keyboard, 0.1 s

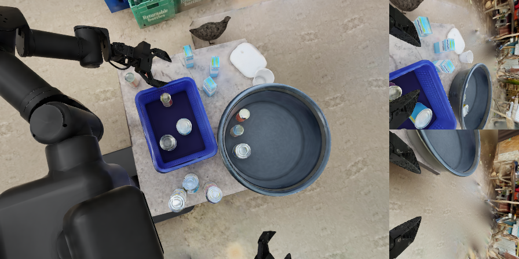R 363 908 -334, 68 59 42, 53 -1 -85, 95. L -89 909 357, 79 61 -9, -12 0 -99, 95. Camera 1113, 1 99 12, 100 -1 0

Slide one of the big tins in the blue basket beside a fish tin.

L> a1 f1 s11 e3 j1
